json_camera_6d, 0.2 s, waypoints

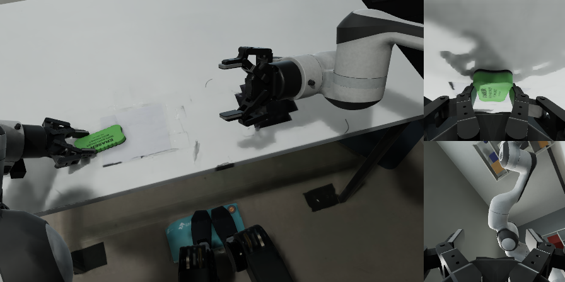R 22 -89 622, -86 23 -46, 3 92 40, 85. L -317 6 864, 67 3 74, -45 -77 45, 47. Camera 769, 0 -51 -86
{"right": {"position": [0.022, -0.089, 0.622], "rotation": [-0.515, -0.330, 0.791, 0.031, 0.915, 0.402], "gripper": 0.085}, "left": {"position": [-0.317, 0.006, 0.864], "rotation": [-0.586, 0.633, 0.506, -0.450, -0.774, 0.445], "gripper": 0.047}}

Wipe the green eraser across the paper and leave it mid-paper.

{"right": {"position": [0.019, -0.091, 0.622], "rotation": [-0.520, -0.305, 0.798, 0.023, 0.929, 0.370], "gripper": 0.085}, "left": {"position": [-0.318, 0.005, 0.853], "rotation": [-0.593, 0.630, 0.500, -0.440, -0.775, 0.454], "gripper": 0.008}}
